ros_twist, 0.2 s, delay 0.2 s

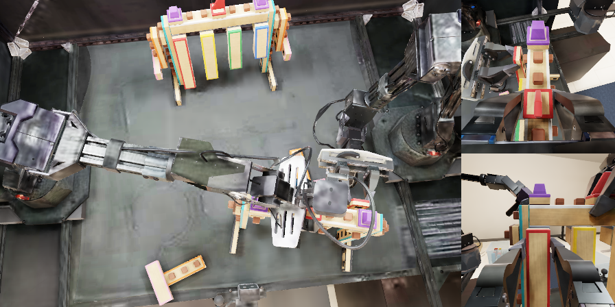R -159 -232 200, -93 25 27, 26 97 0, 31. L -182 -138 249, -19 -68 -71, -96 26 0, 31. Camera -273 25 910, 32 -2 -95, -11 -99 -1

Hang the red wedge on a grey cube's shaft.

right_twist: {linear: {x: -0.009, y: 0.003, z: -0.002}, angular: {x: 0.00, y: 0.00, z: 0.00}}
right_gripper: {position: 0.000}
left_twist: {linear: {x: 0.005, y: -0.001, z: -0.003}, angular: {x: 0.01, y: -0.02, z: 0.00}}
left_gripper: {position: 0.000}
